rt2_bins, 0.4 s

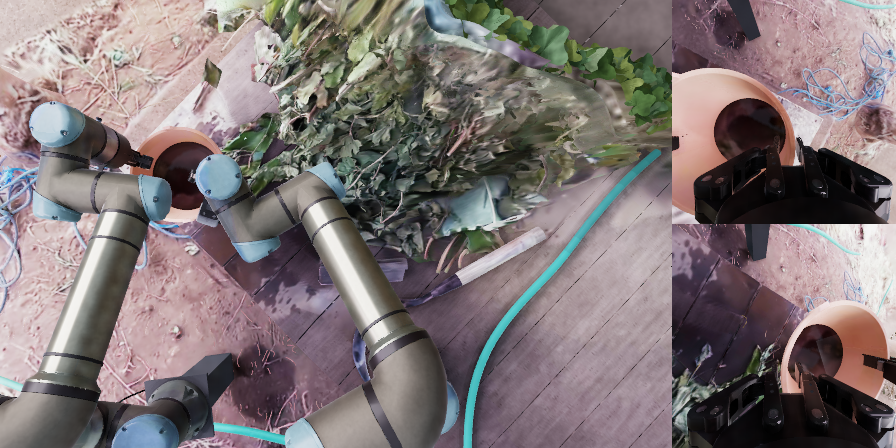R 530 99 147, 11 24 -97, 41 87 26, 30. L 614 280 149, 0 -1 -100, 42 91 -1, 29. Camera 350 -148 1195, 6 -1 -100, -13 -99 0

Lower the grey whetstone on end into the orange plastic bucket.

0 112 95 195 126 129 123 102 119 114 197 127 125 119 0
